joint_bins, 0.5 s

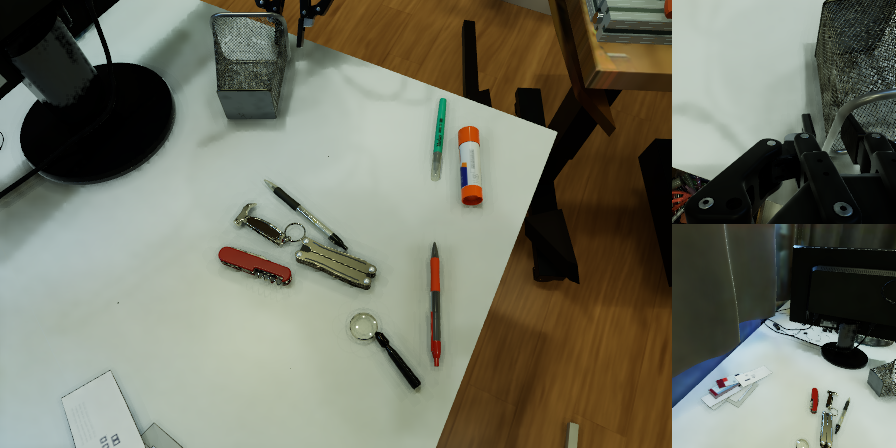R joints 20 36 -1 -122 89 143 32, 278 -503 56, 67 -6 -74, -7 -100 2, 27. Camera 811 -398 544, -46 -4 -89, -8 100 0

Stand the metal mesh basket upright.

128 128 128 128 128 128 128 81
